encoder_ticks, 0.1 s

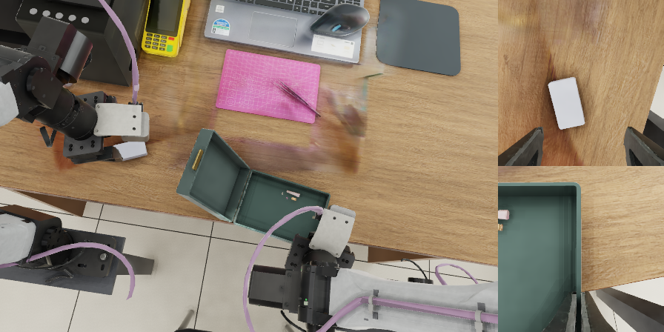R joints 91 88 31 -45 35 104, 94 -155 38, 58 -15 -80, -18 -98 6, 3. L joints -8 72 43 -56 16 69, 195 236 101, 5 -29 -96, -98 -22 2, 55. Camera 3 11 705, 30 -2 -95, 15 -99 7
3082,3050,2402,1540,2447,3227,3,1960,2864,2532,1416,2233,2834,55

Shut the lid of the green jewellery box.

2983,2955,2353,1691,2447,2964,0,1972,2856,2546,1373,2326,2929,56
